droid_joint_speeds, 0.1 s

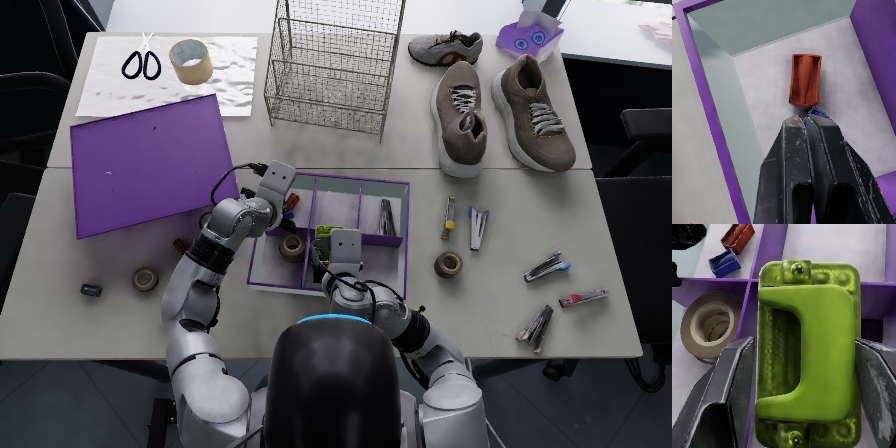R joints -41 -13 38 -25 84 35 -85, 295 11 74, 75 19 -63, 5 -97 -22, 45. L joints -67 37 -29 19 -63 71 15, 399 108 53, 55 -19 -81, -40 -91 -6, 0. Camera -2 7 851, 41 -1 -91, 1 -100 1

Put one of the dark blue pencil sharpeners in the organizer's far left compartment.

[0.16, 0.18, 0.17, 0.21, -0.36, -0.26, -0.03, 0.95, 0.02, -0.01, 0.01, -0.01, 0.00, 0.01, 0.02, 1.00]
